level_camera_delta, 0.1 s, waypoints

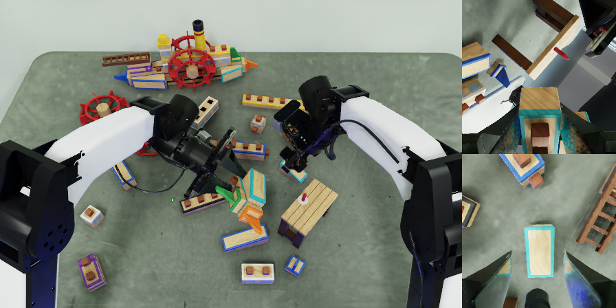R 150 655 440, -20 97 17, 69 2 73, 44. L 23 577 327, 84 40 -36, 53 -73 42, 31. Camera 715, 0 82 57, 100 0 0

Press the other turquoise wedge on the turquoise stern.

R502503502501500499499 L499500501500500500469
